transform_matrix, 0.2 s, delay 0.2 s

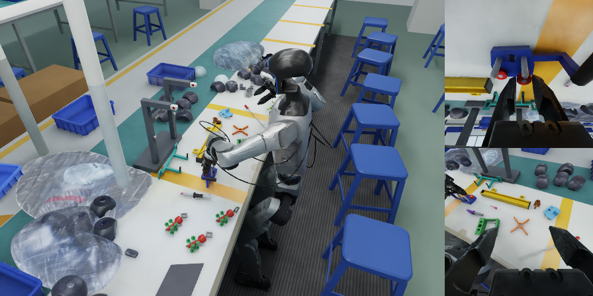R 160 -283 176, 74 32 -60, 35 -93 -6, 82. L 287 109 38, 28 1 -96, -3 100 0, 22. Camera -34 966 893, 22 -75 -63, -96 -28 0
right matrix: 0.574 0.354 0.738 0.160 0.169 -0.934 0.316 -0.283 0.801 -0.057 -0.596 0.176; gripper: 0.082
left matrix: -0.959 -0.031 0.281 0.287 -0.029 1.000 0.013 0.109 -0.281 0.004 -0.960 0.038; gripper: 0.022

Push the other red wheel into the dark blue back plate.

right matrix: 0.574 0.354 0.738 0.160 0.169 -0.934 0.316 -0.283 0.801 -0.056 -0.596 0.176
left matrix: -0.963 -0.024 0.270 0.285 -0.020 1.000 0.015 0.109 -0.270 0.009 -0.963 0.046; gripper: 0.000
